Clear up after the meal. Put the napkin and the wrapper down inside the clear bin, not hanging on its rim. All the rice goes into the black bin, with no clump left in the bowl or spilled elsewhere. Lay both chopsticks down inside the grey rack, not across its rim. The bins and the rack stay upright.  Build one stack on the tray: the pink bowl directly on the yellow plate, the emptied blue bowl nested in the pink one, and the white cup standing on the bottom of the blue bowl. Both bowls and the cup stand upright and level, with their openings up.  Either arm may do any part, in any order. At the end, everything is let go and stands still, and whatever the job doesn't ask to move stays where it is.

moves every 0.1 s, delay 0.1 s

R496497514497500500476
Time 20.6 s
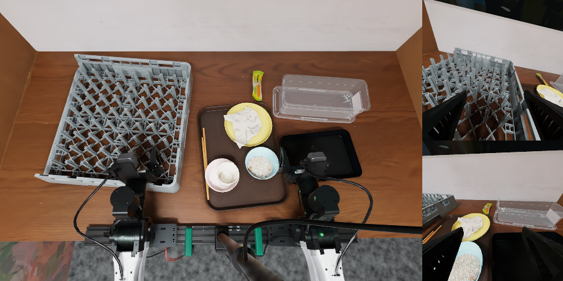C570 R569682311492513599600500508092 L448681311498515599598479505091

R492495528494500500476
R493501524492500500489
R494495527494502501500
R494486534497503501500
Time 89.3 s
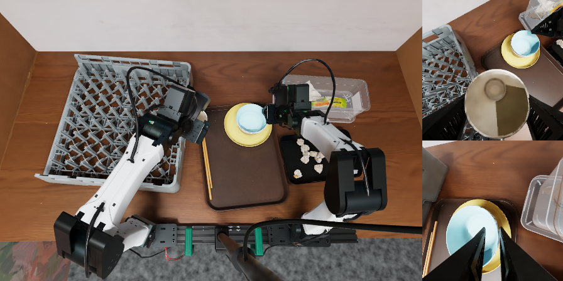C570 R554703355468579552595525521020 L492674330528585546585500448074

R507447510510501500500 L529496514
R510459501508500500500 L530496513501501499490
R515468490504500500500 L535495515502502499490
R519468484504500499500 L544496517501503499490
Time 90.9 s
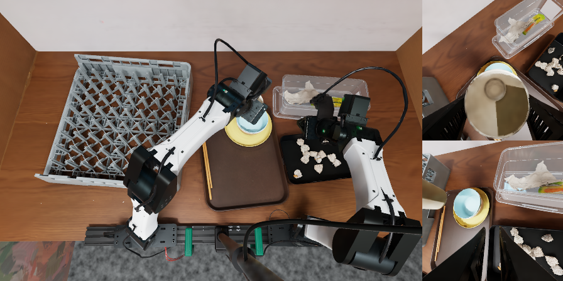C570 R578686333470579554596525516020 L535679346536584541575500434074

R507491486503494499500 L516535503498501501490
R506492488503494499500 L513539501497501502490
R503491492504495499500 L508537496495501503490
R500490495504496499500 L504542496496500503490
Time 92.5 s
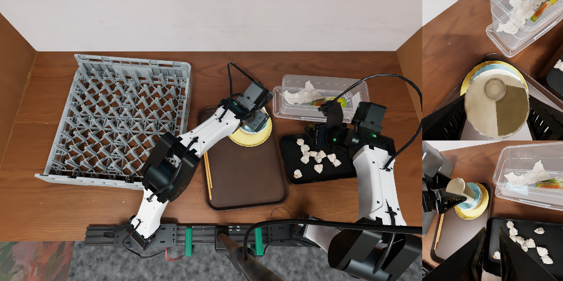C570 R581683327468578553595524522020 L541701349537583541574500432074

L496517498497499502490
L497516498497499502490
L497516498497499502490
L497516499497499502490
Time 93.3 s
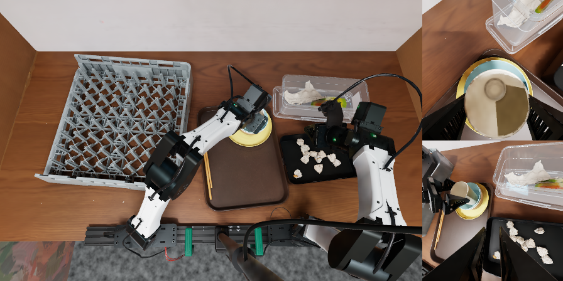C570 R581683327468578553595524522020 L541705349536585539574500433074

L498502499
L498502499
L498502499
L498502499
L498502499
L498502499
L498502499
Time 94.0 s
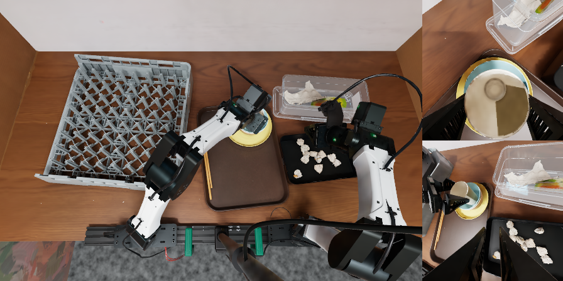C570 R581683327468578553595524522020 L541706349536584540574500433074

L498502500
L498502500499500501518
L499502499499500501518
L500500500499500501512
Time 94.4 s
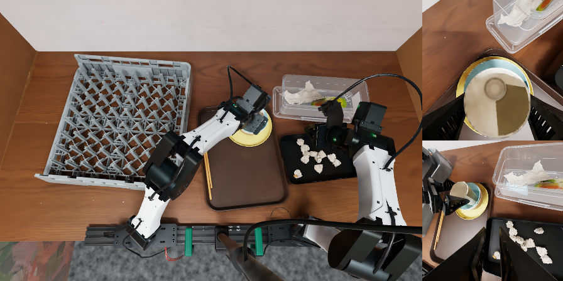C570 R581683328468578554595524522020 L541706349536585539574500433078

L504495502
L505494503
L506493504
L509469508505500496500
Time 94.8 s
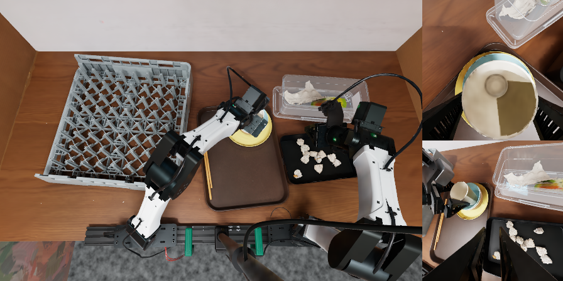C570 R581683328468578554595524522020 L539708348534586537575500433090

L511446511507500494500
L507431506506498494500
L503422501505497494500
L493437490501492496500
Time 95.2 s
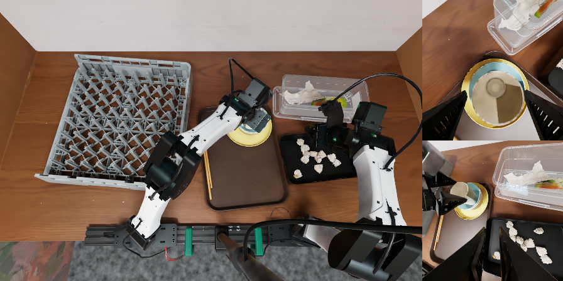C570 R581683328468578554595524522020 L540699349534586538575499434090

L486454483499488497500
L479476475495485500500
L475492471492482501500
L482497476494487501500
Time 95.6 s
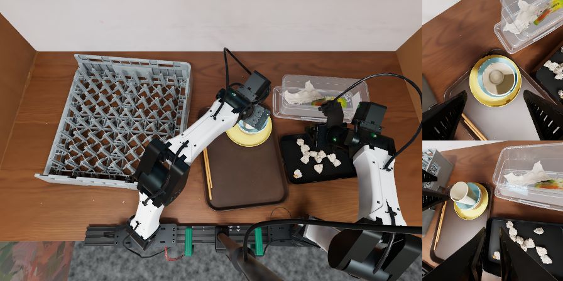C570 R581683328468578554595524522020 L535690345528589536582497443090

L483496475494485501479
L480492472494483501479
L476490467493481501490
L476489467493479500500
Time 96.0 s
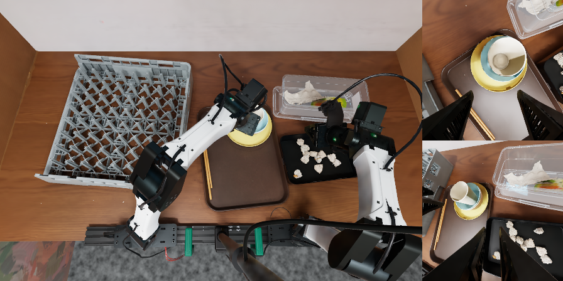C570 R581683328468578554595524522020 L528693337518594530590496457070

L475490467492479500500
L475493467492478501500
L475495467492478501500
L475496467492478501500
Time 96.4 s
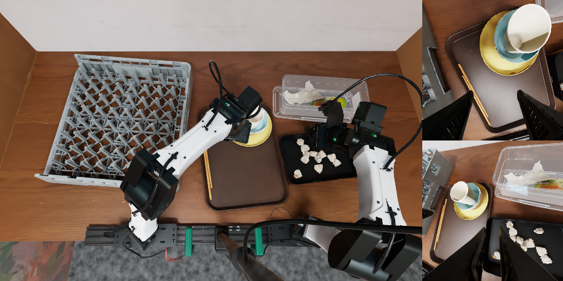C570 R581683328468578554595524522021 L519693327509597521597496478070

L474500469492478501500
L474504470492478501500
L477515475493481501500
L480524480494483500500
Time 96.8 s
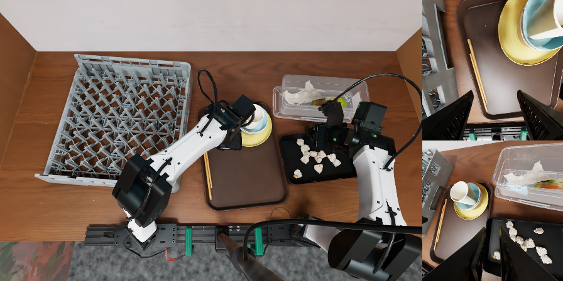C570 R581683328468578554595524522021 L511696318501599513600499499070

L484526485495486500500
L489526490497490499500
L494526493498494498500
L496526493498496499500
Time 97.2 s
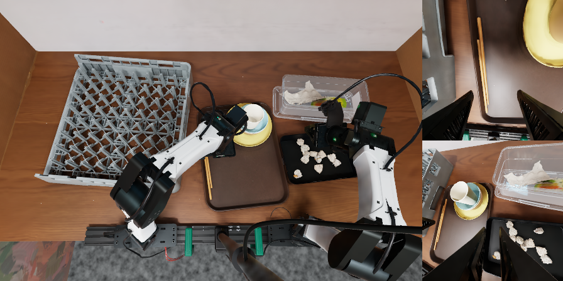C570 R581683328468578554595524522021 L506706314498600508599501511070

L496524493497497500500
L496523493496498501500
L496518493497499501500
L497515494
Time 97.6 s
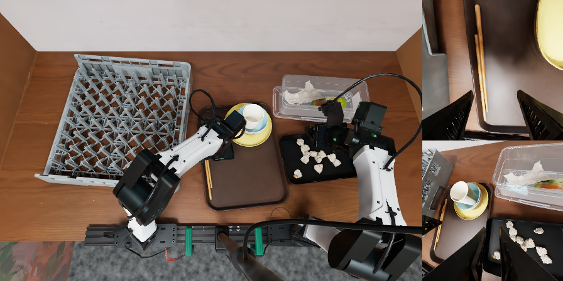C570 R581683328468578554595524522021 L506712314497600507599502513070

L497513494
L497513494
L497514493
L498514494
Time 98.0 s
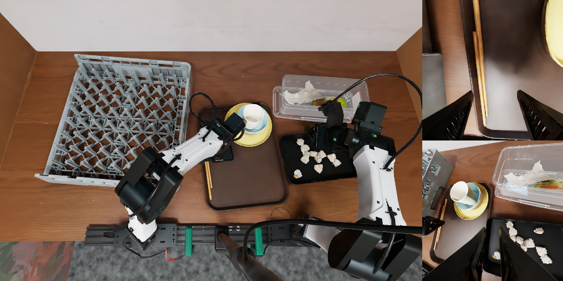C570 R581683328468578554595524522021 L505715313497600507599502513070

L498514493
L498511493
L498507493
L498505494
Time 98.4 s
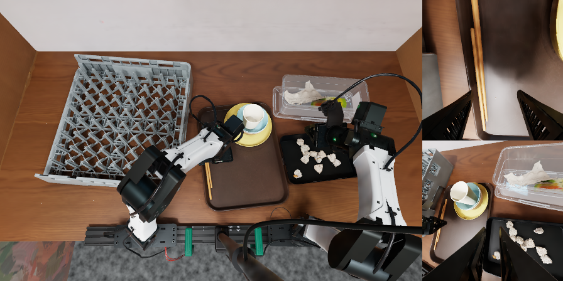C570 R581683328468578554595524522021 L505718313497600507599502513070

L499505494
L499505494
L499504494
L499503495
L500501497
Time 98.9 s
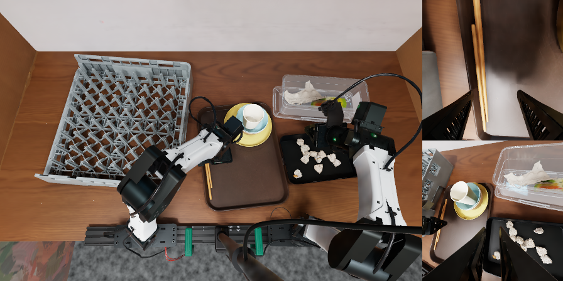C570 R581683328468578554595524522021 L504719312497600506599503514070

hold
hold
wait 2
L500503501499501499500
L501507501
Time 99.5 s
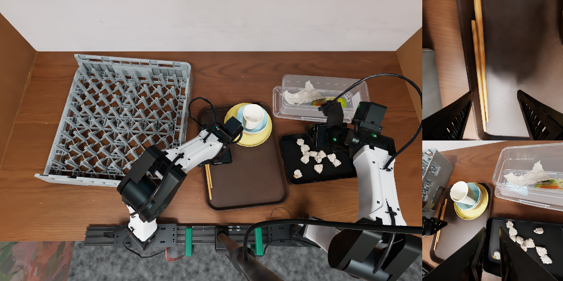C570 R581683328468578554595524522021 L504719312497600505599502514070

L500510500
L499512499
L498510498
L498509499
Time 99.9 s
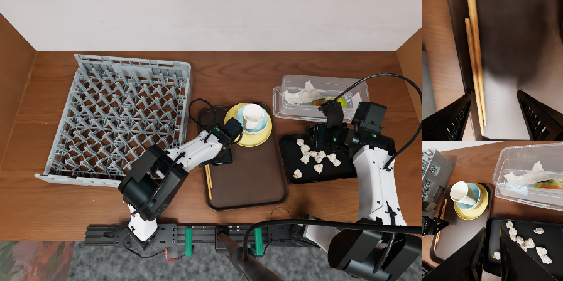C570 R581683328468578554595524522021 L505721312499600505599501514070

L498508499
L498508499
L497509498
L497509498499502502500
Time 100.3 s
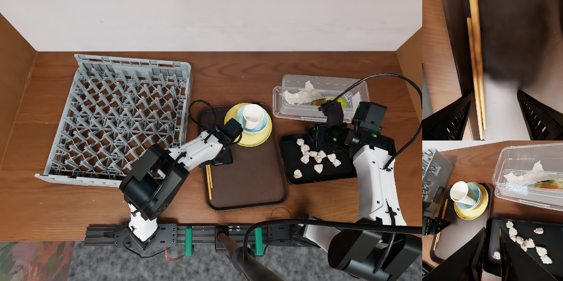C570 R581683328468578554595524522021 L506723312500600506599499514070

L496510498499502503500
L495508497498502503490
L494508497498501503490
L494507497499501503495
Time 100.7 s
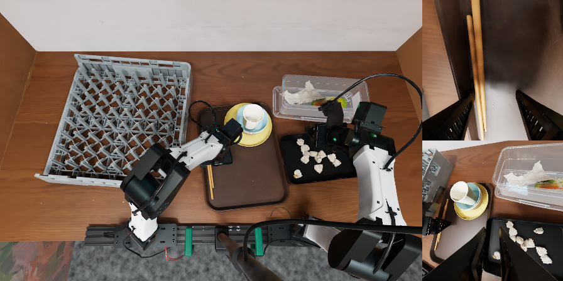C570 R581683328468578554595524522021 L506723312501600506599498514063

L494506497499501504500
L494507497499501504500
L494507498499501504500
L494506498499501503490
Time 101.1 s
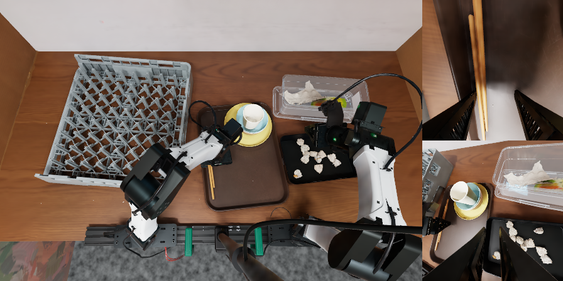C570 R581683328468578554595524522021 L506723312501600506599498514060

L494506498499501503490
L494506498499501504495
L493506497499501504500
L494506498499501504500
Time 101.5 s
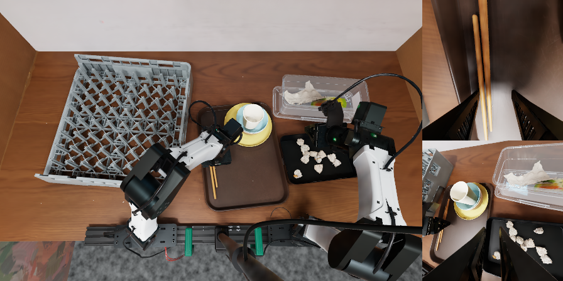C570 R581683328468578554595524522021 L507723312502600506599498514051

L494506498499501504500
L494505498499501503488
L494504498499501503488
L494504498499501504460
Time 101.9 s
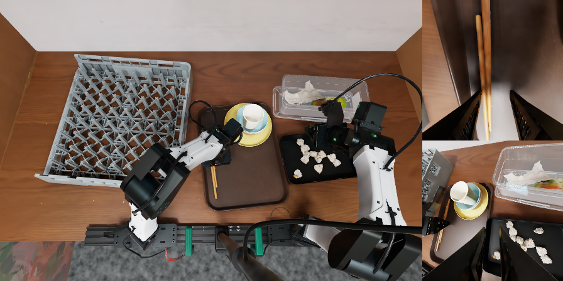C570 R581683328468578554595524522021 L507723312502600506599497514045

L493504498499501504460
L493505498499501504480
L493505497499501504487
L492505497499501504487
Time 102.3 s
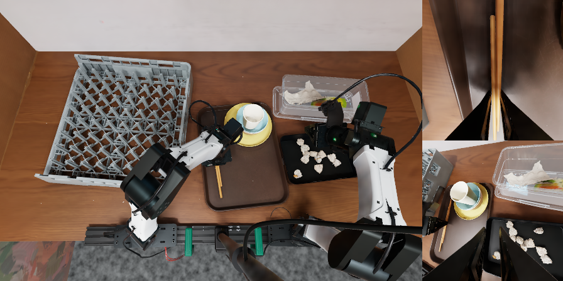C570 R581683328468578554595524522021 L507723313502600506599497514013

L493505498499501504487
L493505497499501504490
L493505498499501504490
L493505498499500504490
L493505497499500504490
L493505498499500504490
L493505498499500504490
L493505497499500504490
L493505497499500504490
L493505498499500504490
L493505498499500504490
L493505498499500504490
L493505497499500504490
L493505498499500504490
L499484503502500502490
L505463509505501499490
L510442512507501497490
L519422517510501492490
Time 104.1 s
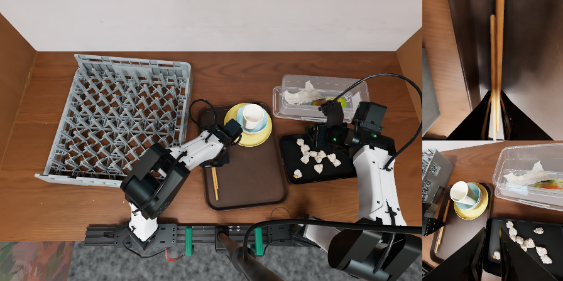C570 R581683328468578554595524522021 L503722310495600502599505513013

L522431519511501490490
L519428517511501489490
L511425511509501492490
L500421513509502492490
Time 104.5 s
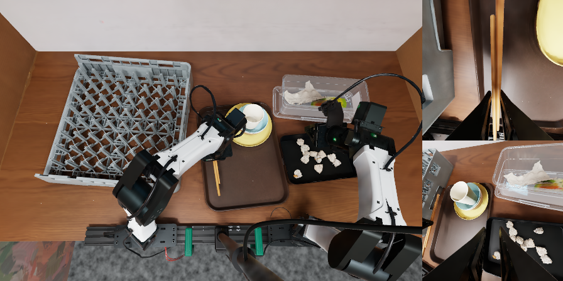C570 R581683328468578554595524522021 L505706312495600503599505514013

L492420520511503491490
L478439521509504493490
L469457522508505494490
L470468518507506495490
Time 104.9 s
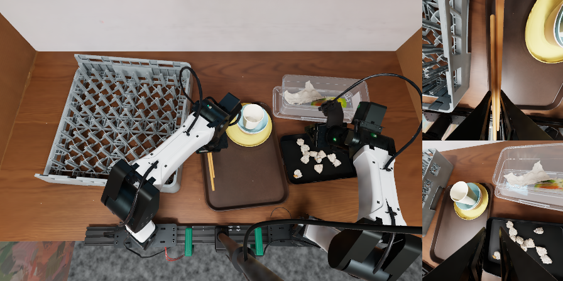C570 R581683328468578554595524522021 L499691315496600505599504512013

L469475515506507496490
L466481513505508497490
L463485513504508497490
L463484516505509496490
